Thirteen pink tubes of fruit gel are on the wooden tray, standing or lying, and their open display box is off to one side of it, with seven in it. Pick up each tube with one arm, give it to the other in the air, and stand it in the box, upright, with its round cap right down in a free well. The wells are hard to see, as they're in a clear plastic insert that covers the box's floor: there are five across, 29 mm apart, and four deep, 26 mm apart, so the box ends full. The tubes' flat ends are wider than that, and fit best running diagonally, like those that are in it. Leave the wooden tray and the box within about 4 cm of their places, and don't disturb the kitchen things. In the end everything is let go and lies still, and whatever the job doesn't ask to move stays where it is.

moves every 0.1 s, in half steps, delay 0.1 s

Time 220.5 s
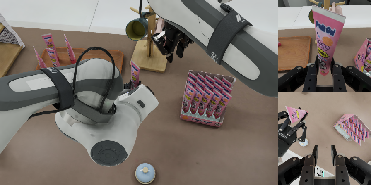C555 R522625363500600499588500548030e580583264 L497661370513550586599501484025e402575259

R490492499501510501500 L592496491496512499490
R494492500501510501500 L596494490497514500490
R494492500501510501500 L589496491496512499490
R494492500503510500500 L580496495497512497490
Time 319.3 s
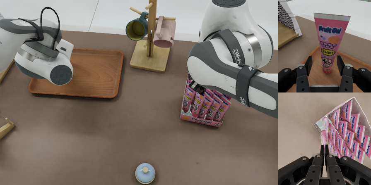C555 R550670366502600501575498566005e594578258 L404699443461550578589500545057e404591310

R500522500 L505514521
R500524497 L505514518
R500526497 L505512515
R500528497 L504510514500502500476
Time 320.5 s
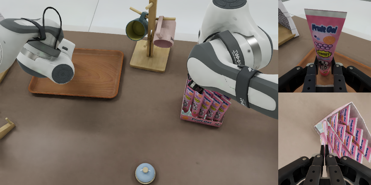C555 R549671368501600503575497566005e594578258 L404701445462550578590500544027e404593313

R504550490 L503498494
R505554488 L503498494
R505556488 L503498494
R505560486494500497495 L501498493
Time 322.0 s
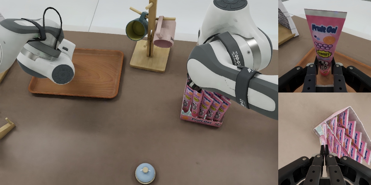C555 R548671369500600506575496566005e594578258 L405701445462550578590500544027e404593313

R512562478491500495495
R512562478490500496495
R510562477490500496495
R510562477490500496495
R510562477491500495495
R510562477491500495495
R510562477491500495495
R510562477491500495495
R510562477491500495495
R510562477491500495495
R512562475491500495495
R512554475488500495495
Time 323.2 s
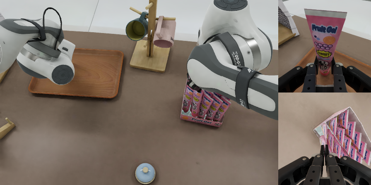C555 R548671370499600506575496566005e594578258 L405701444462550578590500544027e404593312

R512546475488500495495
R512536475488500495495
R512526475488500495495
R512514475488500495495
R512504475488500495495
R512498475491500495495
R510490480491500495495
R509490481493500496495
R508490483493500496495
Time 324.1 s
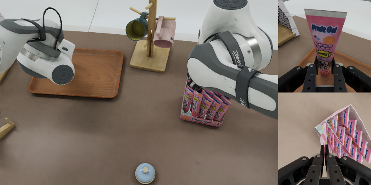C555 R548671369500600505575497566005e594578258 L405701444462550578590500544027e404593312

R508492485494500497495
R506492487494500497495
R506492487494500497495
R506492487
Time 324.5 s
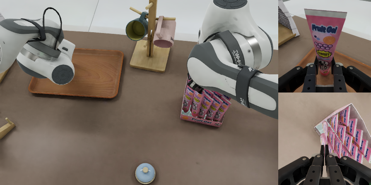C555 R548670368501600504575497566005e594578258 L405701444462550578590500544027e404593312

R505492491
R504492496
R501494501
R499494504
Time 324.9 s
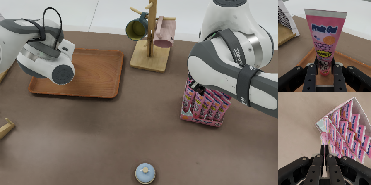C555 R549670366502600500575498566005e594578258 L405701444462550578590500544027e404593312

R497494506
R497496506
R499498504
hold
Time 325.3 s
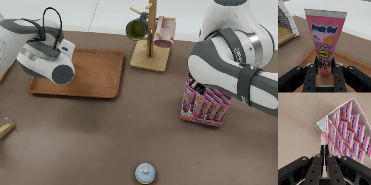C555 R549670366501600501575498566005e594578258 L405701444462550578590500544027e404593312

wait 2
R500498503503498500495
R499494504506496503495
R499488507507496504495
R499484507509494505495
R500492503509494505495
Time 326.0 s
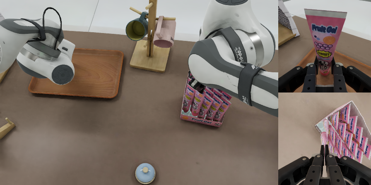C555 R549668367500600502575498566005e595578257 L405701445462550578590500544027e404593312

R501500501507494504495
R503510497504494501495
R504516496503494500495
R504514496
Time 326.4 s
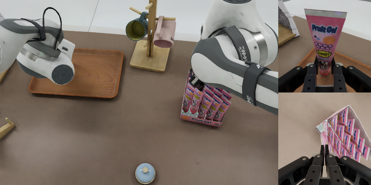C555 R548667368498600505575498566005e596578257 L405701445462550578590500544027e404593312

R504512496
R506510497
R504510498
R504510498
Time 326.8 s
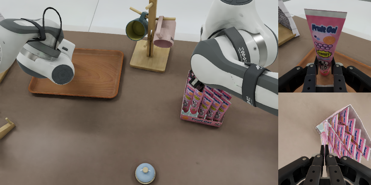C555 R548668368498600505574498567005e596578257 L405701445462550578590500544027e404593312

R506508497
R506504497
R506500497
R503496497
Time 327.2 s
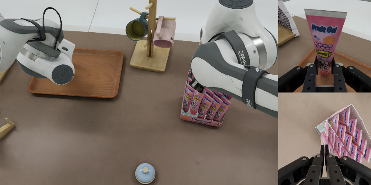C555 R549669368498600505573498568005e596577256 L405701445462550578590500544027e404593312

hold
hold
hold
hold
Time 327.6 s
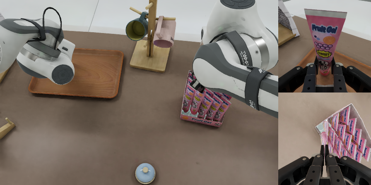C555 R549668367498600506573498568005e597577256 L405701445462550578590500544027e404593312

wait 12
R502504504
R502506504
R502510504
R502512504
R502514504
R500514506
R502514507
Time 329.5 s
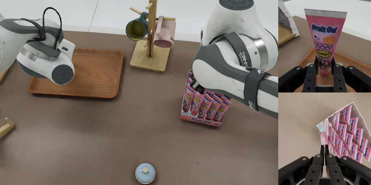C555 R549669367498600505573498569005e597577256 L405701445462550578590500544027e404593312

R502514507
R500514506
R500512506
R502514504
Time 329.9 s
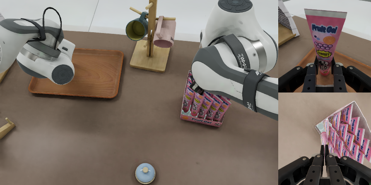C555 R549671367499600505573497569005e597577256 L405701445462550578590500544027e404593312

R500516503
R500516503
R502516504
R502512504
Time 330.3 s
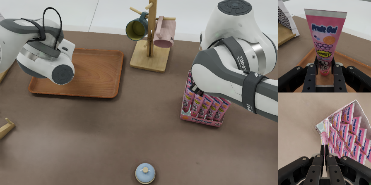C555 R549672367499600505573497569005e597577256 L405701445462550578590500544027e404593312

R500508506
R500506506
R500506506
R500506506
R500506506
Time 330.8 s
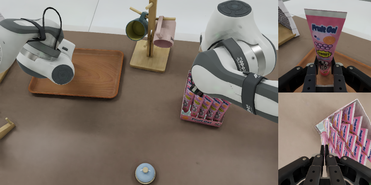C555 R549673367499600505573497569005e597577256 L405701445462550578590500544027e404593312

R500506506
R502506504
R500506503
R500506500
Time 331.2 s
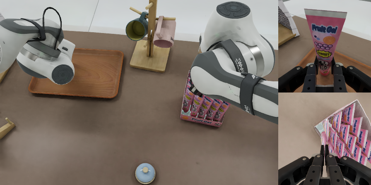C555 R549674367499600506573497568005e596578257 L405701445462550578590500544027e404593312

R500506500
R499506499
R499506499
R499508499
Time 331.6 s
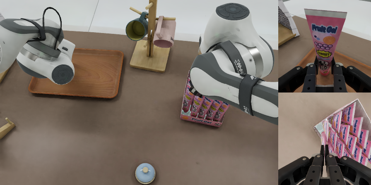C555 R549675367499600506573496568005e596578257 L405701445462550578590500544027e404593312

R499508499
R497508500
R497508500
R497510500
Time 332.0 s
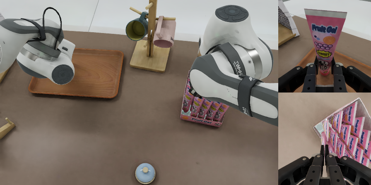C555 R549676367499600506573496568005e595578257 L405701445462550578590500544027e404593312

R497510500
R497512500
R497512500
R497512500
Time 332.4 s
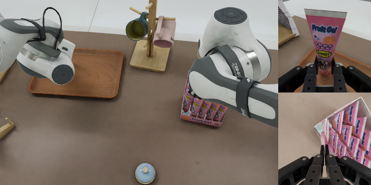C555 R549677367500600506573496568005e595578257 L405701445462550578590500544027e404593312

R497508500
R497504500
hold
hold
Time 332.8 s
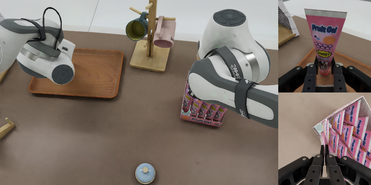C555 R549678367500600506573496568005e595578257 L405701445462550578590500544027e404593312

hold
R496502499
R496502499
R496502499
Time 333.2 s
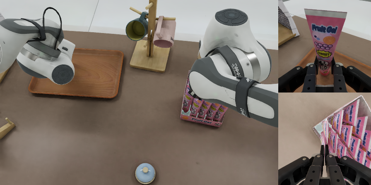C555 R549678367499600506574497567005e595578257 L405701445462550578590500544027e404593312

hold
hold
hold
R499502499500498500514 L500492500
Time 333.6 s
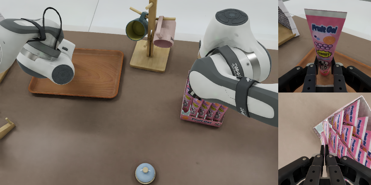C555 R549679367498600506574497567005e595578258 L405701445462550578590500544027e404593312

R499502499500498500507 L500484500
R499502499500500500507 L504460493499502501490
L508436485499506501490
R500494500 L525422469499510499490
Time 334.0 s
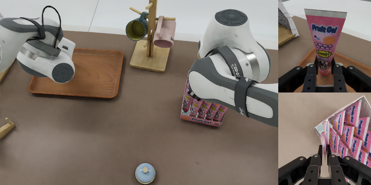C555 R549679367498600506573497568012e594578258 L405700445462550578590500544027e404593312

R501486499 L542414451499514499490
R501484499 L541424440500512500490
R500476497 L552442425499512501490
R500466497 L560458416499512501490
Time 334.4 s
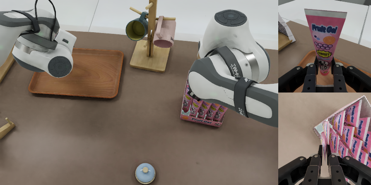C555 R549679367498600506573497568012e594578258 L411689444468551580593499538027e404589306

R500458497 L569468412496512502490
R501460496 L550478427499510501490
R502448491 L549476428499510501490
R502436489499498499500 L550474427499510501490
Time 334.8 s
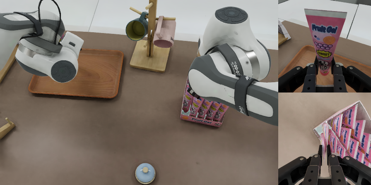C555 R548677368498600507573497568012e594578258 L422686436474552581595499531027e405585299

R502424486 L560472422499512501490
R502434486 L546474434500508503490
R499424486498498496518 L548472430500510503490
R496414486497498494518 L549470428500510503490
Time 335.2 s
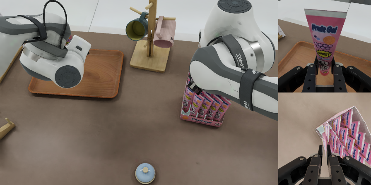C555 R547671368497600506573498568012e596578257 L432684430479553582597498526027e405583295

R491400486497496494518 L557470422500512503490
R495414490500498494505 L542474433500508503490
R491410489500498494500 L545472430500510503490
R489408488498498493500 L546472428502510504490
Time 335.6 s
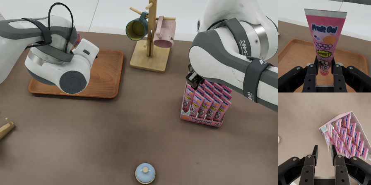C555 R544660367496600504572499570030e596577256 L442681424484553583598498520027e406581290

R485398487498498493500 L556470424502512504490
R491414489500500494500 L542476433502508504490
R491412492500500494500 L542474433502510504490
R488412492498500493500 L543472431502510504490
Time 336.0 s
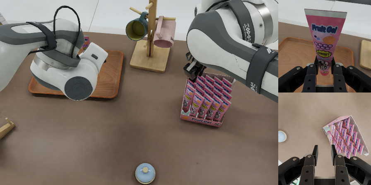C555 R541649366497600504570500572030e596577256 L452679417490554584599498514027e406579286

R483402492498500493500 L552470425502510504490
R487420496498502493500 L537474436502508504490
R480424498498502493500 L539474433503508506490
R474428498497502494500 L541474431503510506490
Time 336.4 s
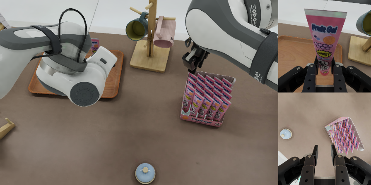C555 R538637365497600503569500573030e594578256 L462676411495554584600497508027e407578282

R466422499495502493500 L549472425504510504490
R475436501497502494500 L532476438504508504490
R465450500498502493500 L534474436504508504490
R453464498498500493500 L535474435503508506490
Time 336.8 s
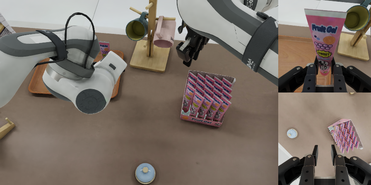C555 R533629364497600502568501573030e590579258 L472673404500554584600496502027e407577278

R442468493498500493500 L545472430503510506490
R454474494498502493500 L532476440506508505490
R463478496498504493500 L534476439506508505490
R473482497497504494500 L535476437506508505490
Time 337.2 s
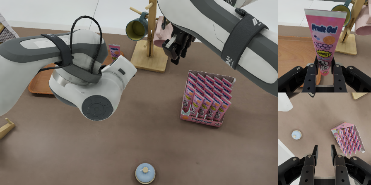C555 R524626363498600501566500575030e584581261 L481671397506554584600496495027e407577276

R474484496498506496500 L543474431506508505490
R484484497498506496500 L527476443506506505490
R494484497498508496500 L530474443506506505490
R503484497498508496500 L534474442506508505490
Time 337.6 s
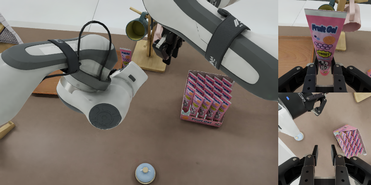C555 R519626363499600500565500576030e580583263 L491669391511554584599496490027e408577274

R508484497498508496500 L544472437506510505490
R511484497500508497500 L529474448506506505490
R511484497500508497500 L533472449509506505490
R511486499500508497500 L539470449509508505490
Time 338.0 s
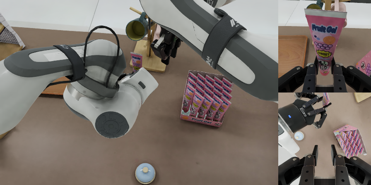C555 R519625362499600500565500576030e579584263 L500667383516554583599496484027e408576272

R508490500500508497500 L551468444509510505490
R506496503 L537472456507506504490
L539470457507506504490
R500504503 L540472456507508504490
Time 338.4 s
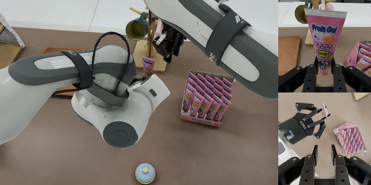C555 R520623362500600500568500574030e580584264 L509664376521553582598496478027e409576270

R500504503 L543472455507508504490
L538476459507506504490
L531476466507506504490
L521476473507506504490
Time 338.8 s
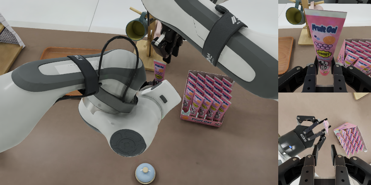C555 R519624362500600500568500573030e579584264 L517661370525552581596495473027e409576269

L516478479507506504490
L510480482507504504490
L509482484507504504490
L506484484506504503490
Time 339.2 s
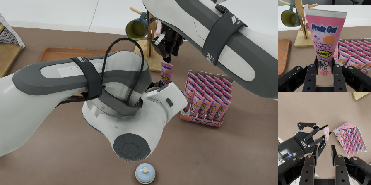C555 R520624362500600500568500573030e579584264 L521659368528551581595496470027e410576269

L504486487506502503490
L499484489504504504490
L498480490504506504490
L495480490506506503490
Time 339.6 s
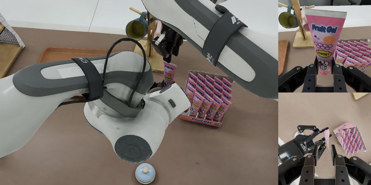C555 R520624363500600500568500573030e579584264 L523657367530551581595496468027e410576269

L491482492506504503490
L486486495
L484488497506500503490
L483488495
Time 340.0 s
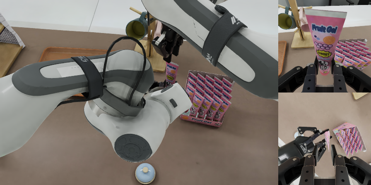C555 R520624363501600500568499573030e579584264 L524656366531551581594496466027e410576268

L483488495
L483490495
L483494495
L486498495
L490502496
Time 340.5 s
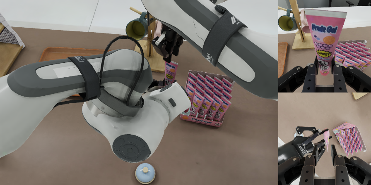C555 R520624363501600500568499573030e579584264 L523654366531549581594497466027e409576267

L494502497
hold
hold
hold
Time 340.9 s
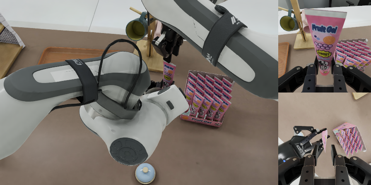C555 R520624363501600500568499573030e579584264 L522655365531549582594498466027e408576266

hold
L504500501
L504500501
L504500501
L504500501
L504500501
L504500501
L504500501
L504500501
L504500501
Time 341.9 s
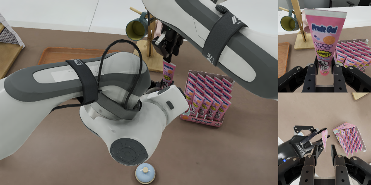C555 R520624363500600500568500573030e579584264 L521655365530549582594498466027e408576266

L504500501
L504500501
R500508497500490500500 L504500501
R497514497501482499500 L504500501
R497522497501474499500
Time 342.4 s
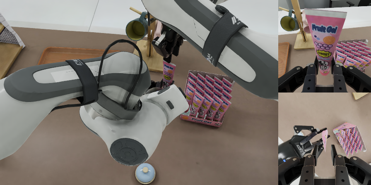C555 R520624362501600500568500574030e579584264 L522654365530549582594498466027e408576266

R494526500504468498500
R496528502503476500500 L503504500
R497528503503484500500 L501504501
R500518503501492501500 L501504501
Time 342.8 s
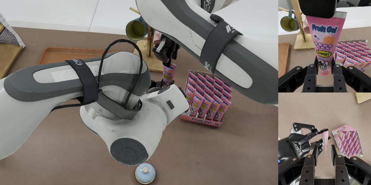C555 R519627362503600501558498581030e580583263 L522654365530549582594498466027e408576266

R500516503501494501500 L501504501
R500516503 L501504501
R499514504
R499514504
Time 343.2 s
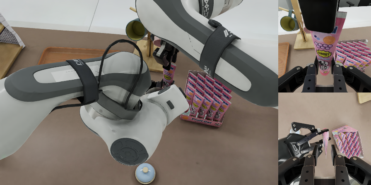C555 R520630362503600500556498583030e580583262 L522655365530549582594498466027e408576266

R500514506
R500512506
R500512506
R499508504503498503482
